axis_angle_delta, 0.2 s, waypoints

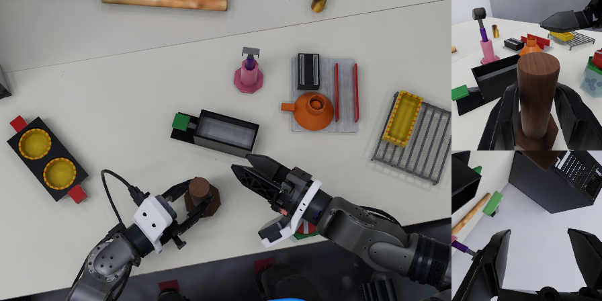R 272 -33 155, 70 71 -7, -38 46 80, 52. L 257 41 97, 49 -86 -16, -87 -50 0, 32. Camera 77 36 958, 26 -5 -96, -20 -98 0

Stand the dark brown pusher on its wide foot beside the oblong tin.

right position: 0.0 0.0 0.0; rotation: -0.54 0.57 0.62 0.1; gripper: 5.3
left position: 0.0 0.0 -0.3; rotation: 0.26 -0.64 0.72 0.2; gripper: 1.7
